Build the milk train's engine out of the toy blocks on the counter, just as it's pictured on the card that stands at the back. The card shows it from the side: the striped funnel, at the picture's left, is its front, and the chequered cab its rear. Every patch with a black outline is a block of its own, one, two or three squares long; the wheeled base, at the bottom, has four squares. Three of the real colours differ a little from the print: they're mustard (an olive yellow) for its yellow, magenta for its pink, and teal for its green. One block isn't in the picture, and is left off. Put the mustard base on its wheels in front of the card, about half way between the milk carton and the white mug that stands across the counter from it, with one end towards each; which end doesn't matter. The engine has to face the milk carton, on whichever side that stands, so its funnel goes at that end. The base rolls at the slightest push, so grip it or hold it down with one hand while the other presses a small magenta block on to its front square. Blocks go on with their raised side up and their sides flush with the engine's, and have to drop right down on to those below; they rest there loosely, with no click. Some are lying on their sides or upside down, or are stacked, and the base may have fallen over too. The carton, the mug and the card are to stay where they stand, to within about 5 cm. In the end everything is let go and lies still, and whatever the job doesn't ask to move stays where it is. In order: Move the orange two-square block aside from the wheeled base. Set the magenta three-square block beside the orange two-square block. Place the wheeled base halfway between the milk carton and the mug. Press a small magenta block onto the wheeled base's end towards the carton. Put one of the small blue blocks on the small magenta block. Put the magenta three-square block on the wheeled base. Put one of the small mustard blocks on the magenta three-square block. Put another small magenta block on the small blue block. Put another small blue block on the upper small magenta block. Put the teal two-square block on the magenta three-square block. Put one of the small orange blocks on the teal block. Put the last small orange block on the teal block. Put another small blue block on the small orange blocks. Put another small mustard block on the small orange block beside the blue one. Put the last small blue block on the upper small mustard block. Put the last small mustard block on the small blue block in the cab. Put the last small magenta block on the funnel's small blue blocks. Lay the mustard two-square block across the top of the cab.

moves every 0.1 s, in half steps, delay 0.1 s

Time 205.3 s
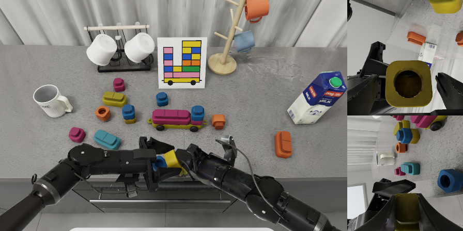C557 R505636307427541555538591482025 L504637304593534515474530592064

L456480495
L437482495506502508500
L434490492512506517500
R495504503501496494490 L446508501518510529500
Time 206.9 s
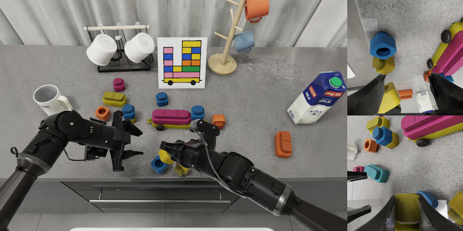C557 R500644317449567554580560502025 L476646321554581521491480598048

R512502544517502465490 L435520589540506547500
R516498545517504465490 L437514590540508547500
R518494545519506465490 L437510590542510547500
R522490546518508467490 L439506588544512548500
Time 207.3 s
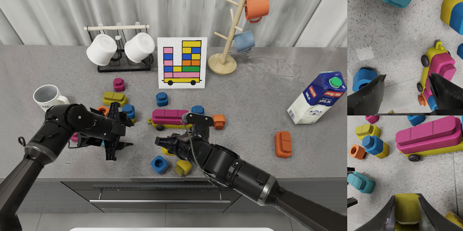C557 R501645324461570560589544506025 L467650331537588530501467595048

R522486546518508467490 L441502589543516550500
R524484545520510470490 L445498590543518550500
R526482543520510470490 L445494590543520550500
R528478544520512470490 L445488590543524550500
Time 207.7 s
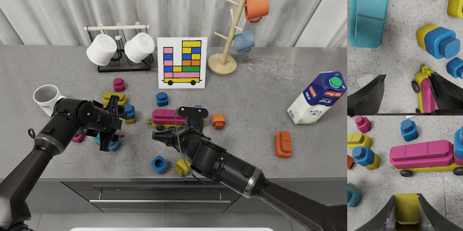C557 R502644331473569567595530508025 L460654341520590538517459589048

R529474542519512472490 L445480590545526552500
R531472541521514474490 L445474592544528554500
R532470539521514474490 L447468592544528554500
R534468539520514476490 L451462591544530556500
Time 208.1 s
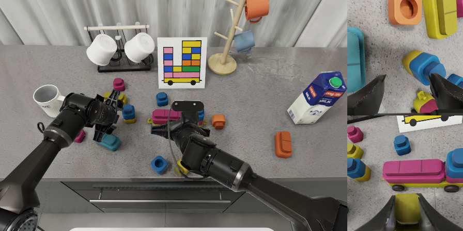C557 R502642337482566573598519507025 L453656350505589546537456582048

R534468537520514476490 L455456590544530556500
R535466535520516478490 L460450589544532556500
R535466533520516478490 L466444590544536556500
R536468529519516480490 L474442588544538558500
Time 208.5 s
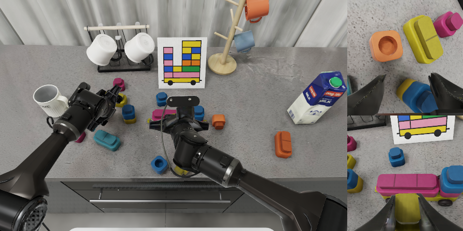C557 R503641342490562578599510505025 L446656360491583554555459572048

R537470527519514482490 L481438586542540557500
R538476528516514485490 L488436584542542557500
R539480526514514487490 L492432583542542557500
R539484526511514488490 L499430580540544557500
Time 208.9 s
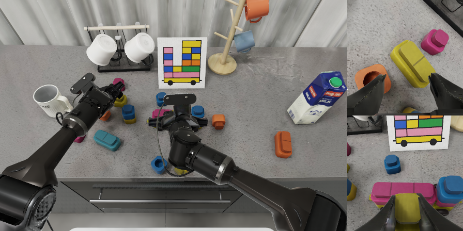C557 R503641344494559581600504504025 L443656369481575564574469560048

R541482526511514490490 L506428578540546557500
R541482526511512490490 L513430575536546556500
R539482524512512493490 L519432573534546554500
R536482521510512492490 L526438570533548551500
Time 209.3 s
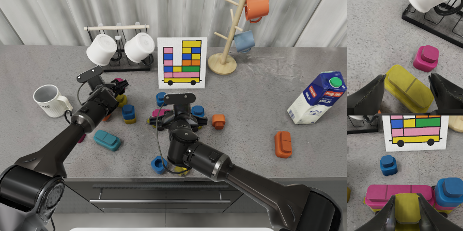C557 R504643347496559581600503503025 L442655379475564572587482545048

R535486517508512492490 L531442565529546548500
R536486515508510492490 L529440550525540539500
R536482513508510492490 L525444539522532528500
R536480511508510492490 L523448532521528522500
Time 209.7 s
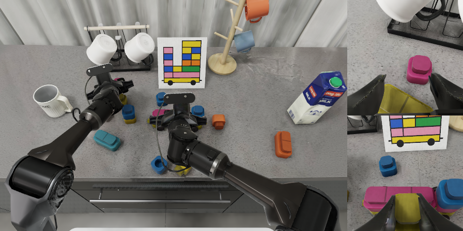C557 R504644348496559581600504502025 L444657386476558578594494534048

R537482509506510491490 L522448530520526519500
R537482509506510491490 L518448529519524517500
R537484509506512491490 L518446527519522517500
R535484507506512491490 L517444525519522517500
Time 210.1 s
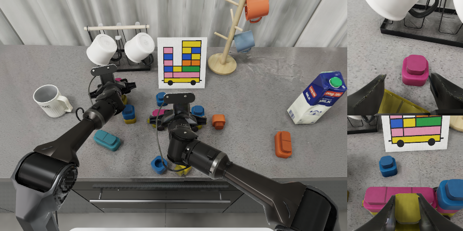C557 R504645348496559581600503502025 L445661388478558578595496531048

R535484507506512491490 L517444525519522517500
R537482507506512493490 L517442525519522515500
R537480507506510493490 L515436522521522515500
R537478507508510494490 L514432518521520513500
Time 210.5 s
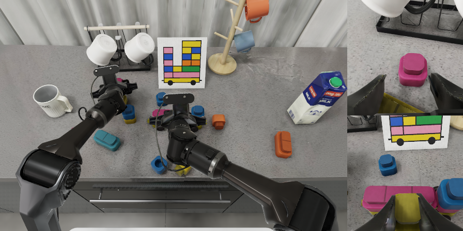C557 R503646348497559580600503502025 L446663389478558578596497529048

R537478507508510492490 L513428515519520513500
R538478505508512492490 L511430513519518513500
R537476507508512492490 L511430513519518513500
R534478506506510493490 L511430513519518513500
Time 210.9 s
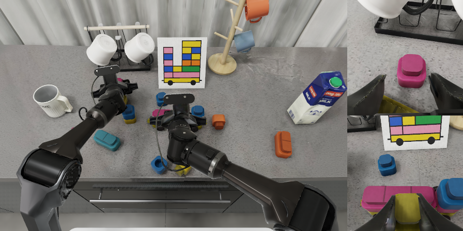C557 R505646349499559581600502501025 L447662390479557579596497527048

R526482504505508495490 L508436510518516513500
R516486502 L502448507514512512500
R508492500 L499468504508506508500
L498488501503504505500
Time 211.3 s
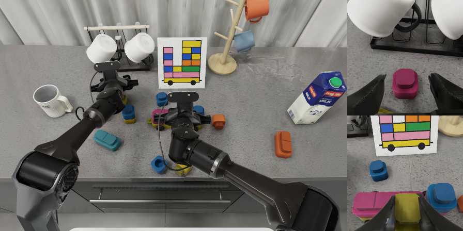C557 R508643349502557582600500497025 L448655392482550585598499521048

hold
hold
hold
hold
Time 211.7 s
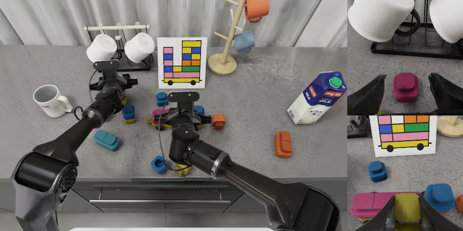C557 R508643349502557582600500497025 L448654392483550585598500520048

hold
R501510515
R501516529
R502520535498500500490
R497518530
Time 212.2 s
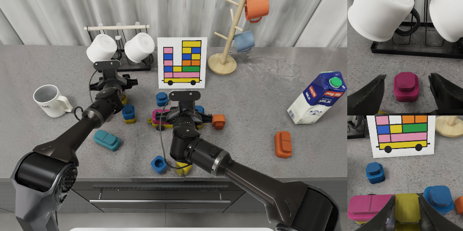C557 R510645352504557582600499496025 L448654392483550585598500520048

R493514527
R492510523
R492510523
R493508521
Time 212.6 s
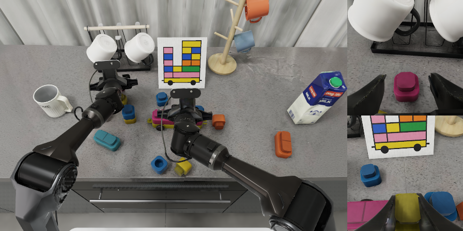C557 R510647355505558582600499495025 L448654392483550585598500520048

R492504517
R493506511
R496508507
R499510506501496504490
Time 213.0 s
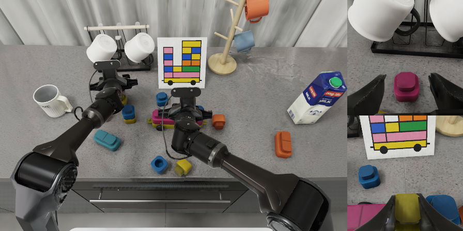C557 R510648357504557582600499496025 L448654392483550585598500520048

R499510504
R498504501
R496498501
R496496501
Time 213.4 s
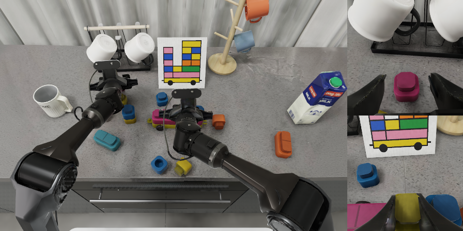C557 R511650357503558582600499496025 L448654392483550585598500520048

R496494501
R496494501
R498496501
R498496501
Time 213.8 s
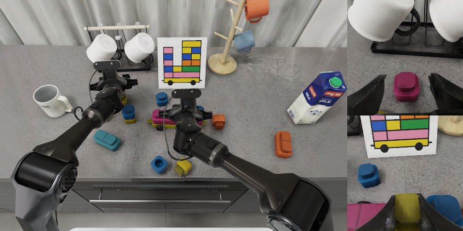C557 R510650357502558582600500497025 L448654392483550585598500520048

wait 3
R498506501
R498512501498500500490
R498516501497500497490
R500520502
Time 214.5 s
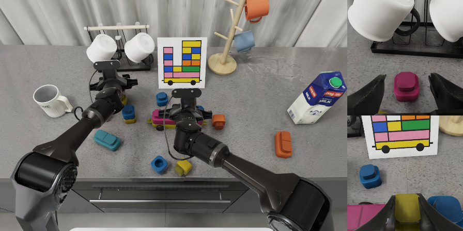C557 R510650357502557582600501497025 L448654392483550585598500520048

R501524502
R504528501499502498490
R502526500
R501522502
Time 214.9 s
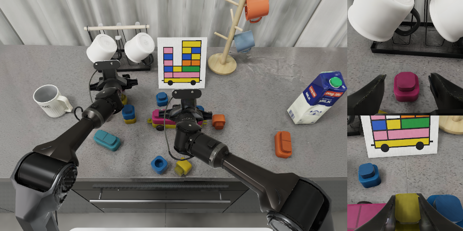C557 R511651357502558582600501496025 L448654392483550585598500520048

R500516502
R500514500
R500516500
R500516500
R500512500
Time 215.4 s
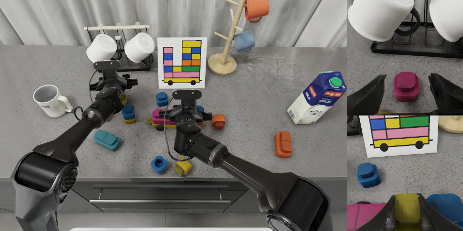C557 R511652357503558582600501496025 L448654392483550585598500520048

R500508500
hold
hold
R500502500500500500514 L501514513500502500491
R500502498500500500509 L501528523500502500491
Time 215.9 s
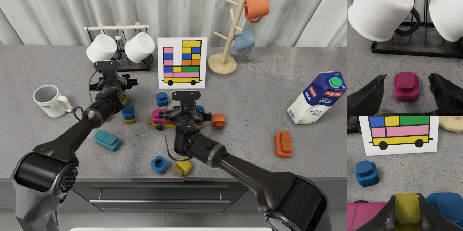C557 R511653357503558582600500497026 L448654392483550585598500520044

R500494498500500500506 L496544532498502500495
R500484500 L493554537
R497464487 L491548535
R496444472 L492538533
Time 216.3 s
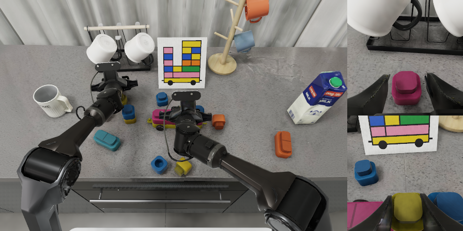C557 R511653357503558581600499497033 L446662396484552584598500519039

R524442463496496501500 L494524525
R550444457491492502500 L495514519502498500500
R554460466489492502500 L497506514
R563480468489488502500 L498502510
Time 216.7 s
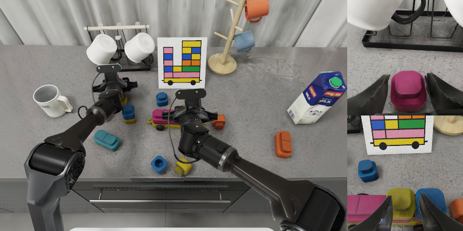C557 R516644351501561580600498500033 L446666399484552584598500518039

R566492467489482502500 L498500508
R557496471491482504500 L499498506
R553494470494482507526 L499498506502498500492
R552494465496480509526 L499498506502498500492
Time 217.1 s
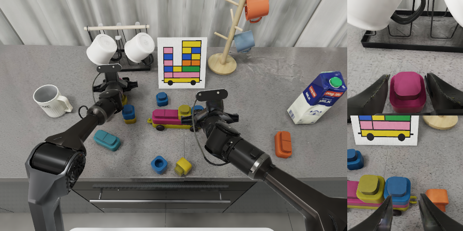C557 R528643346496565576600498507046 L446666399484551584598500519035

R538496472498482508514 L499500504
R537494468504482509500
R540492464507480512500
R543492459511482513500
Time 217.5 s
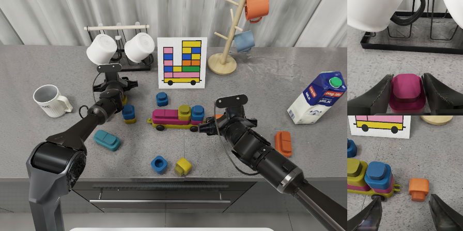C557 R540643339490565575599498514059 L446666400484551585598500519032

R541490460513482514500
R533490465517486514500 L500500500500500502469
R530488468519488513500 L500500500500498502469
R523488473521490513500 L500500500500500502475
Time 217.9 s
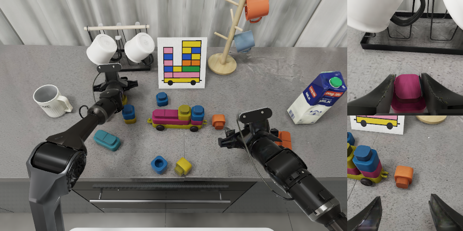C557 R550642330484560578598499521059 L446666400484551585598499519026

R522488479521492513500 L496500499500498502475
R516488485521496513500 L498480500500500500475
R513488489522498512500 L498458500
R507486498519500513500 L526446494
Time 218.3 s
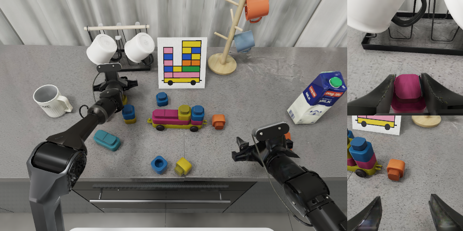C557 R557642324482554582597497523059 L446665400484551584598500519026

R501486504518500513500 L552438488502504500490
R496486509515498514500 L561442486504506499490
R493486513513500514500 L579450480504510499490
R493486513511500513500 L584454475504510499490
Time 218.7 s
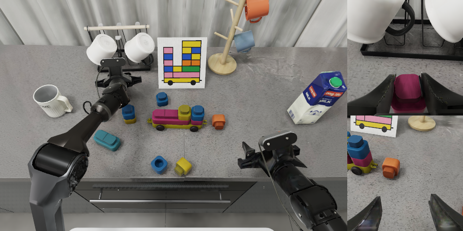C557 R559643321482550585597495524059 L452658398483551584598502519026

R495484513513502514500 L587456474504508499490
R496484516513502514500 L588454470504508499490
R494484515511502513500 L586452467506508499490
R494484517511502513500 L582450467506508499490
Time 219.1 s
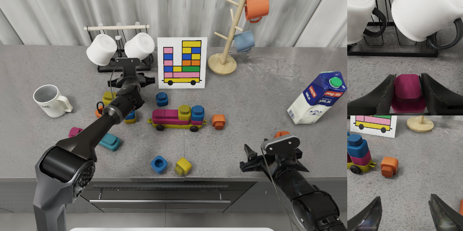C557 R561643320483548586597493523059 L466654394485551585599503516026

R494486517511502515500 L580448466506508499490
R494486517511502513500 L579446464506508499490
R491484518511502513500 L577446461506510499490
R491484518509502514500 L576446459508510500490
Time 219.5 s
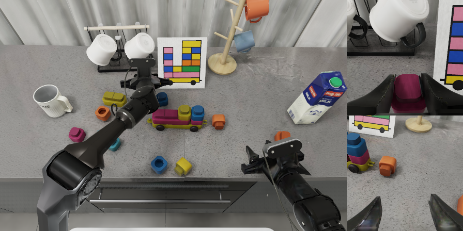C557 R562644319484547587597493522059 L479648388487550586599504513026

R491484520509502514500 L574444456508510500490
R491484520509500514500 L572444456506508499490
R489486520509500514500 L570444451506508499490
R489484520509502514500 L568448449506510499490
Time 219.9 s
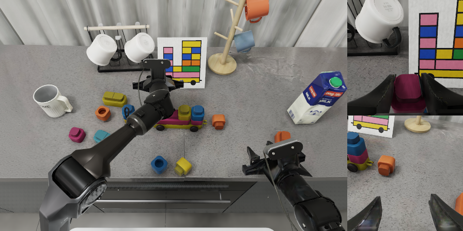C557 R562644318483547587597492523059 L490642381490548587599503510026

R491484520509502514500 L567450446506510499490
R491486520507502514500 L567454444504510499490
R491488520505502514500 L566456440504510499490
R491490520505502514500 L562460439504510499490
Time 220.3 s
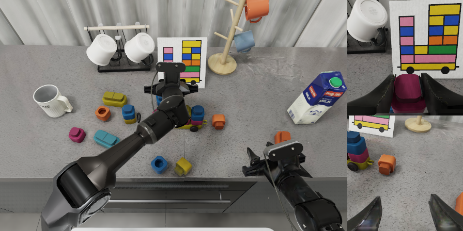C557 R563644318484546587597492523059 L501637372493548587600502507026

R491492518503504515500 L561466435504510499490
R491494518503504515500 L559472434504510499490
R489494518503502515500 L557474434504508499490
R489492520503502513500 L553480435502508499490
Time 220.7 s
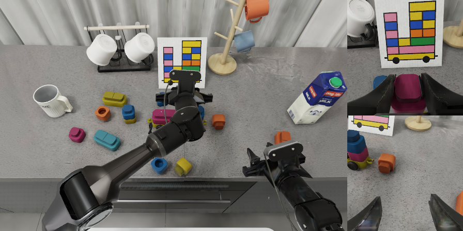C557 R563645318484547587597492522059 L511634360496549587600503503026

R489492520503502513500 L548484440505508497490
R489492520503502515500 L539488450505506497490
R489490520503502513500 L531492458504506499490
R491490520505502514500 L521494472504504501490
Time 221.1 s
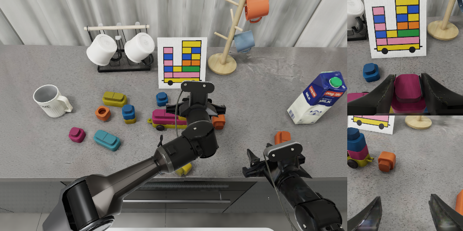C557 R563646317484548586597492523059 L518633351500551586600500500026

R488488522504504515500 L515502487506504501490
R491484520507502512500 L511508497506504501490
R494488515506502510500 L512512503
R495490511 L513512505506504501490
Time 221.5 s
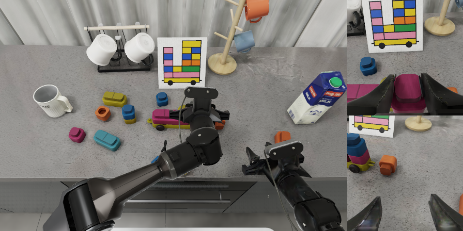C557 R562644319482546587598497522059 L519635348499552586600500501026

R497492505 L515510506506506501490
R499496504 L517514506505506503490
R500496502 L519518505505508503490
L519518505505508503490
